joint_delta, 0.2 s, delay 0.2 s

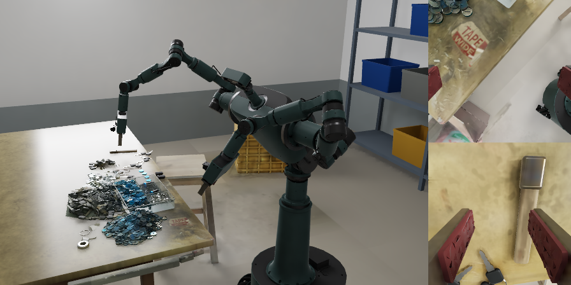R joints 76 82 48 75 39 54 -34, 713 -577 72, 14 -4 -99, -34 -94 -1, 38. L joints -94 56 44 -122 -121 35 -9, 656 200 135, 27 -42 -87, -84 -55 0, 86. Base. Camera 1360 1426 817, -48 -81 -34, -86 51 0

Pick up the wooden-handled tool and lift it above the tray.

R488475484474498514505501 L500500500500500500500499 B500500499
